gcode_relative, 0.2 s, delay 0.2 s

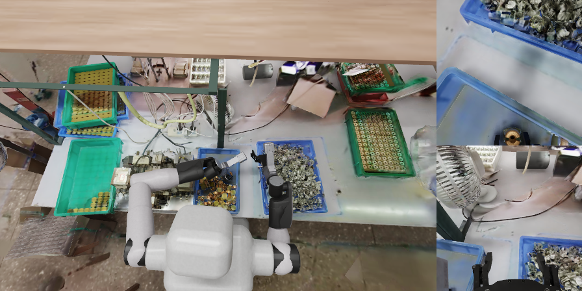R 473 -222 203, 82 13 -55, 15 -99 -1, 70. L 399 -68 37, 19 -32 -93, -87 -50 -1, 37. Camera 35 -30 1261, 40 3 -92, 4 -100 -1

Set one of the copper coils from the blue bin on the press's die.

T2 G91 G1 X0.0 Y0.0 Z0.0 A0.0 B0.0 C0.0 S36.8
